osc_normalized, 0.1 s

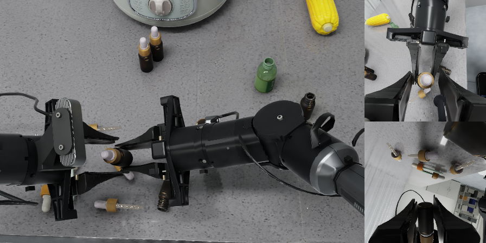R 308 82 91, 6 89 -44, -93 -11 -35, 22. L 290 100 129, 34 -72 -60, -93 -15 -34, 37. Camera 11 -15 690, 51 4 -86, 3 -100 -2

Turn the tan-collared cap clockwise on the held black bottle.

[0.000, 0.000, 0.000, 0.000, 0.000, 0.000, 0.77, 0.000, 0.000, 0.000, 0.000, 0.000, 0.000, 0.27]
